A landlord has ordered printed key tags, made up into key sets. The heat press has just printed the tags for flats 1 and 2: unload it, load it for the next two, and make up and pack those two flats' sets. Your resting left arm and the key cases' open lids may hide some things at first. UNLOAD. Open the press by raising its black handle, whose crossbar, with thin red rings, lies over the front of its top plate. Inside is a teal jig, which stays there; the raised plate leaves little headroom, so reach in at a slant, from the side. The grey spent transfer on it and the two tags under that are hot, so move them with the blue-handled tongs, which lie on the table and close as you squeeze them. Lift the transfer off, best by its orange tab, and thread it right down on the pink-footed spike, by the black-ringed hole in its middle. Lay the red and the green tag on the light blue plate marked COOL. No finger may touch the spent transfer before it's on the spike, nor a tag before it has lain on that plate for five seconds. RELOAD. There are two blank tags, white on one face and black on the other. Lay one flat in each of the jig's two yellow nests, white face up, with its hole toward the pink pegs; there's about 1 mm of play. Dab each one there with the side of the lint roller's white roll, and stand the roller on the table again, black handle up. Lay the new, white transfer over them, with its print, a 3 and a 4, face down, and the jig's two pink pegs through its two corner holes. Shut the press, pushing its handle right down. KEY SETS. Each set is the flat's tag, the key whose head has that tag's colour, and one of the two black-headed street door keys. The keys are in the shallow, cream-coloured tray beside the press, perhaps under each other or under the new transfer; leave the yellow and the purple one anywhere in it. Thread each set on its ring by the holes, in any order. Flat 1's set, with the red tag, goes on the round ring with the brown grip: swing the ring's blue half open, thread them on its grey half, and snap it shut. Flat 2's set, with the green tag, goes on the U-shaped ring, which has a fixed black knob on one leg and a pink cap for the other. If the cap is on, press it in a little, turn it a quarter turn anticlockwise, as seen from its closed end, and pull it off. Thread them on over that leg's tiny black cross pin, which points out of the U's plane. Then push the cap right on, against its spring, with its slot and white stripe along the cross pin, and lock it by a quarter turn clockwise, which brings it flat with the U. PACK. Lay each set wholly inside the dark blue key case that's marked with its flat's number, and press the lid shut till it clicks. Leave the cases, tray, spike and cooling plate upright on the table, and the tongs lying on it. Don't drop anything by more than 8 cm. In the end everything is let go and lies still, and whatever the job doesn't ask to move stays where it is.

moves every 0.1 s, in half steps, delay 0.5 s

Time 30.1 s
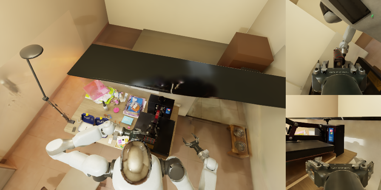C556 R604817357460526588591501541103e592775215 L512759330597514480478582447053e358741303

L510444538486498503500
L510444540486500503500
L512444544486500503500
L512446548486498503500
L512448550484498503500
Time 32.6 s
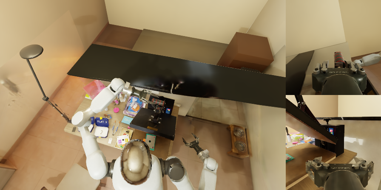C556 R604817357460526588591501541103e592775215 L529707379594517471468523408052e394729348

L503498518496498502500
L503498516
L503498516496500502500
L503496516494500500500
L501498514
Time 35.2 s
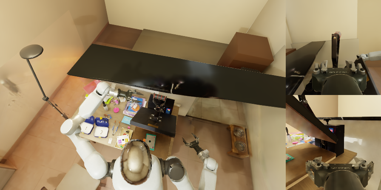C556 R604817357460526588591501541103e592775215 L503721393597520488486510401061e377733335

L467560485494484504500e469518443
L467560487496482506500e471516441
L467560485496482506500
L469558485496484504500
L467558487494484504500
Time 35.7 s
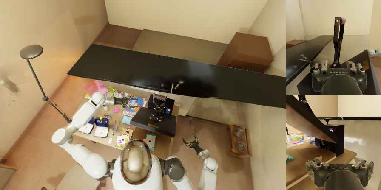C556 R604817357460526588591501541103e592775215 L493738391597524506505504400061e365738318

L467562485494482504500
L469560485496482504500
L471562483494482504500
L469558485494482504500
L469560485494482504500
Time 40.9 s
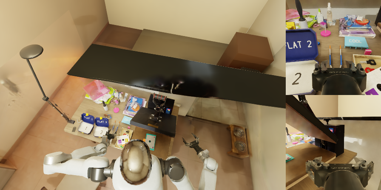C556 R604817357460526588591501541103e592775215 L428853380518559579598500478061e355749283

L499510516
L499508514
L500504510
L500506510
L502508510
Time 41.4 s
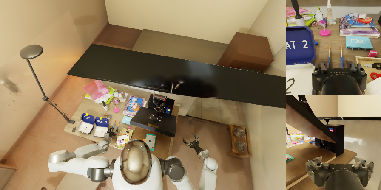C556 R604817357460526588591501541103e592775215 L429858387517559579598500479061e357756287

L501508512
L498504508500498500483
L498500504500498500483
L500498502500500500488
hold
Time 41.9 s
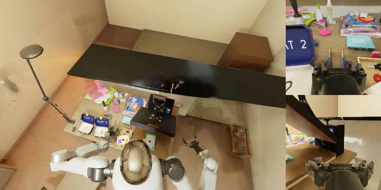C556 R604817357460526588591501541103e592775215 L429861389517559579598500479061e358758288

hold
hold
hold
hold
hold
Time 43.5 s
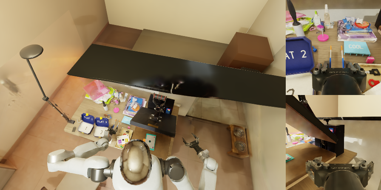C556 R604817357460526588591501541103e592775215 L432851389522558578596501473046e356752287

L553466470502532504500
L557468469500534502500
L553468472500534504500
L553470472500534506500
L555472472500536506500
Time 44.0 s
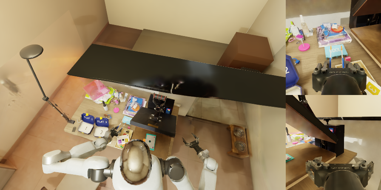C556 R604817357460526588591501541103e592775215 L446841381542557570585503447046e354745284

L553476474498538506500
L553480476498538506500e507526512
L547484478498536506500e509532516
L543490476496534506500
L539494476496534508500
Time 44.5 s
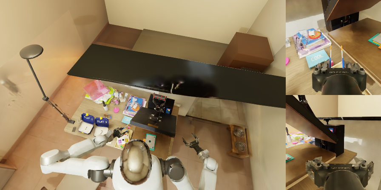C556 R604817357460526588591501541103e592775215 L461834372560560553563506423046e354742284

L539496476496536510500
L537498476496536510500
L535498476496534508500
L519502487498518506500
L516502489498516506500
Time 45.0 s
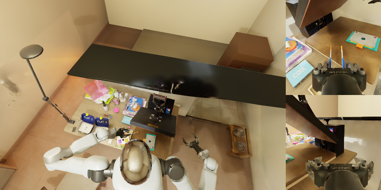C556 R604817357460526588591501541103e592775215 L474830364570566528532506405046e356748289

L519504479496522508500
L523500485498522506500
L512502491500512502500
L508504494498510502500
L508504490498512504500
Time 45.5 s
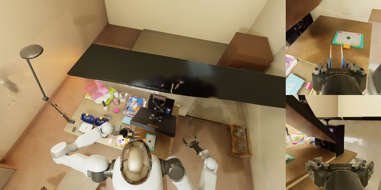C556 R604817357460526588591501541103e592775215 L482829358570571508507505400046e360754298

L512502493500510504500
L510504492498510504500
L510504492498510504500
L508502494500510504500
L506502494500508502500
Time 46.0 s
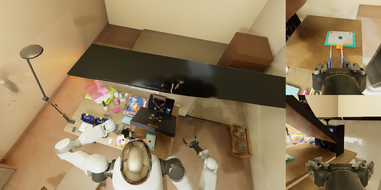C556 R604817357460526588591501541103e592775215 L485829354567574495491502400046e363756305

L504502498
hold
hold
hold
hold
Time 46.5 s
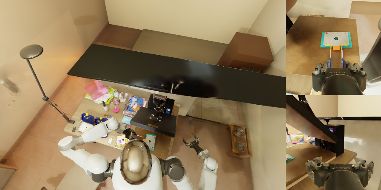C556 R604817357460526588591501541103e592775215 L488829352563576488481501402046e366758311

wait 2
L508508500500500502500
L514514497
L516512497500500502500
L510512498498498504500
L508508498
L504510500
L502512500
L502514498e500492506
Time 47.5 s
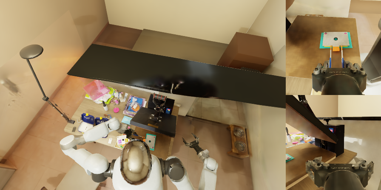C556 R604817357460526588591501541103e592775215 L490831351562577487479501402046e368759313

L502512498e500490508
L500506500500500502484
L500500500500500500484
L500498500500500500489
L500500500500498500490
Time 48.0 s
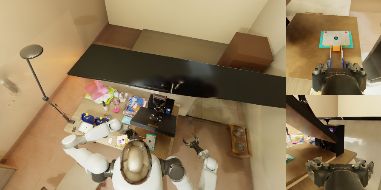C556 R604817357460526588591501541103e592775215 L492833351561578487480500402046e369760315

L500500500500498500490
L500500498500500500490
hold
hold
hold
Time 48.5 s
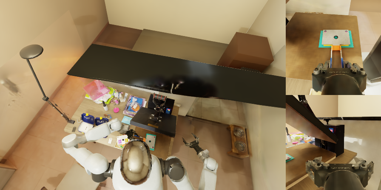C556 R604817357460526588591501541103e592775215 L492834351561578488480500402041e369759316

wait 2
L498482500
L498466500
L492454510
L485452517500496500490
L465470534500492500490
L454490542500492500490
L444502553500488502490
L446498552500488502490
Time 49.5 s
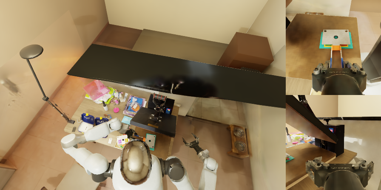C556 R604817357460526588591501541103e592775215 L491830351561578488480500402041e368758315

L446498550500490500490
L446498552500490500490
L444500553500488502490
L446498552500488502490
L444498551500488500490
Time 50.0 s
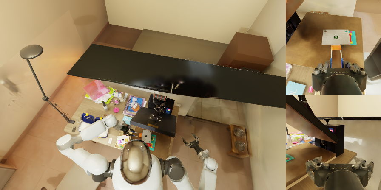C556 R604817357460526588591501541103e592775215 L481825360561579492487499401041e365753312

L444498553500488500490
L444500553500488502490
L446498552500490500490
L444498553500490500490
L440498553500488502490
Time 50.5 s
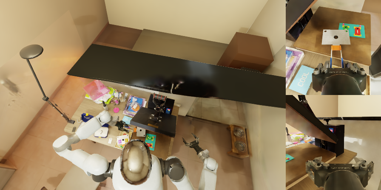C556 R604817357460526588591501541103e592775215 L468825372561579497496499400041e362750309

L442498553500488502490
L444498553500488500490
L444498553500488500490
L444498551500488500490
L446498550502488500490
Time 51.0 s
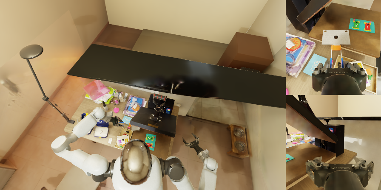C556 R604817357460526588591501541103e592775215 L454825384561579502505499400041e361748307

L448498550500490500490
L448498550500490500490
L446498554502488502490
L442500551500488502490
L446500550500490500490e513512517
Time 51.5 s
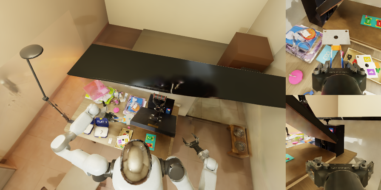C556 R604817357460526588591501541103e592775215 L439824396559580509515499401041e362747308

L444502551500488500490e513514519
L444504551500488500490
L442506549500488502490
L442506549502488500490
L442510547502488500490
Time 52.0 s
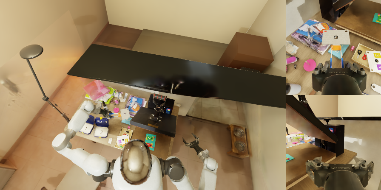C556 R604817357460526588591501541103e592775215 L427824407558580513524499403041e363747311

L442512545500488500490
L465506528500492500490
L469508523500492500490
L469508527500494500490
L467508527500494500490
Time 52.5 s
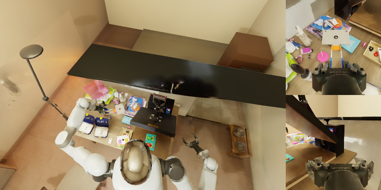C556 R604817357460526588591501541103e592775215 L412825420556580520534500406041e366750316

L477506519
L486516509500496500490
L494520506
L498520502
L500516504
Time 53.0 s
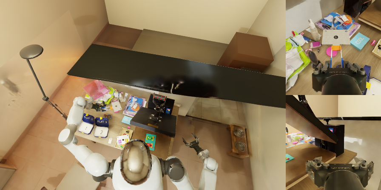C556 R604817357460526588591501541103e592775215 L402827427555580524540500408041e370751321

L498516504
L500516504e502494506
L498516502e502494504
L496512502
L500506504
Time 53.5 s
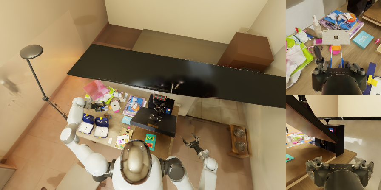C556 R604817357460526588591501541103e592775215 L399830429554580525542500409041e372752323

L502504502
L502504502
hold
hold
hold
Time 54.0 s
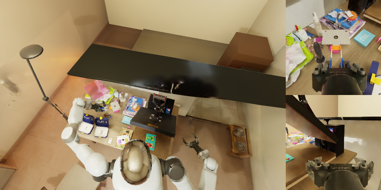C556 R604817357460526588591501541103e592775215 L399833430554580525542500409041e373751325

hold
hold
L500514498
L500526496
L500528496
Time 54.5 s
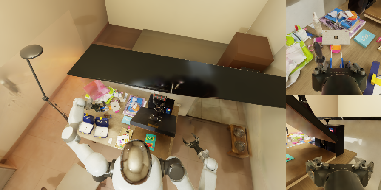C556 R604817357460526588591501541103e592775215 L399834430554580525542500409041e373752325

L500520500
L500516500
L500516500
L500518500
L500518502
L500530500
L500538500e510514504
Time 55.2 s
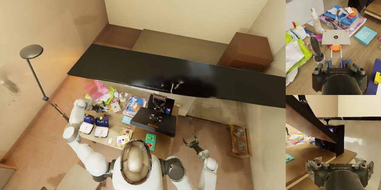C556 R604817357460526588591501541103e592775215 L399839430554580525542500409041e374754326

L500530498
L498522500
L498520502
L500522502
L498518502
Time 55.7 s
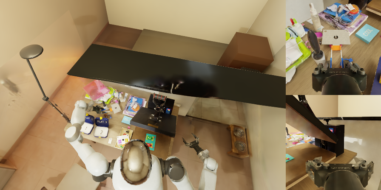C556 R604817357460526588591501541103e592775215 L399844430554580525542501409041e376756327

L498514500e500504498
L498512500e498504496
L500512500
L500512500e500504498
L498510500e498502496
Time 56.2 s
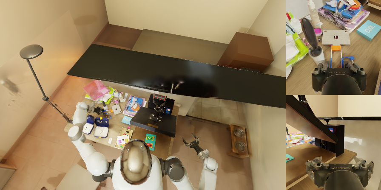C556 R604817357460526588591501541103e592775215 L399851430554580525542500409041e380759330

L498504500502498500514e496502494
L500500500502498500506e494500492
hold
hold
hold
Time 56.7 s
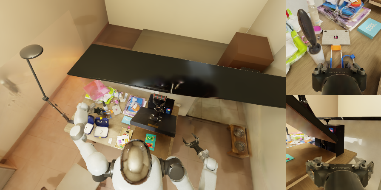C556 R604817357460526588591501541103e592775215 L399855430554580525542500409041e381760331

hold
hold
hold
hold
hold
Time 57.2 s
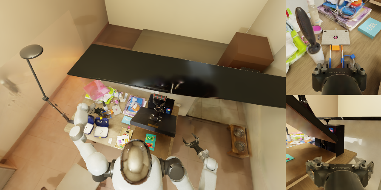C556 R604817357460526588591501541103e592775215 L400855430554580526542501409048e380760329

L496476498
L492454498
L492430498
L500420498
L504406498
L508398498
L531420487500508500500
L553448478500510500500
L567476469500512500500
L567484469500512500500
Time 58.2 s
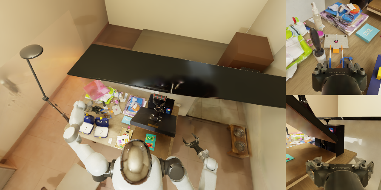C556 R604817357460526588591501541103e592775215 L397841429554580526543500410047e374754325

L566492465500512500500
L566494465500512500500
L564496461500512500500
L564496461502512500500
L562500459502510500500
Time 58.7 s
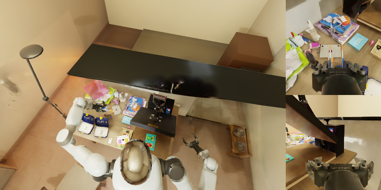C556 R604817357460526588591501541103e592775215 L406825424555580523538500408047e367748319

L562500459500510498500
L564500457500510498500
L560502459502510500500e495514482
L560502455502510500500e495516482
L560502457502508498500
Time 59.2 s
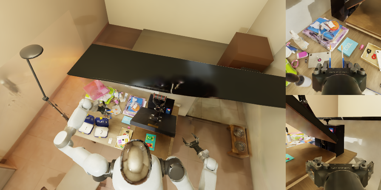C556 R604817357460526588591501541103e592775215 L420824416556580519531501405047e365747315

L558502457502508498500
L558504455500510498500
L560502455500510498500
L558504455502508500500
L558506453502510500500
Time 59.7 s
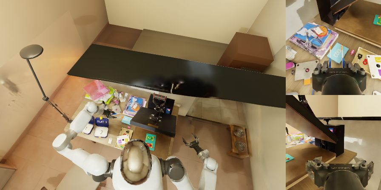C556 R604817357460526588591501541103e592775215 L436825405558580515523502403047e363749310

L558506453500510498500
L558506455500508498500
L560504453502510498500
L562504453502510498500
L562504455500508500500
